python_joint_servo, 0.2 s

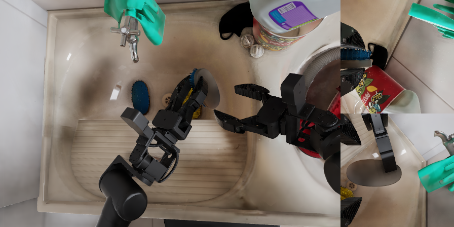R joints -2 -20 10 -124 -33 64 29, 403 -8 79, 35 82 -46, 70 -55 -45, 89. L joints 16 21 -16 -123 52 19 12, 452 65 89, 86 -44 -25, -22 -77 60, 34. Camera 294 5 857, 10 16 -98, 1 -99 -16
right.servo_j([-0.032, -0.355, 0.181, -2.165, -0.581, 1.119, 0.503])
right.gripper.move(0.089)
left.servo_j([0.277, 0.361, -0.286, -2.148, 0.913, 0.323, 0.202])
left.gripper.move(0.034)

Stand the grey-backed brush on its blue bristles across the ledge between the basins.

right.servo_j([-0.080, -0.320, 0.240, -2.091, -0.552, 1.096, 0.494])
right.gripper.move(0.088)
left.gripper.move(0.007)
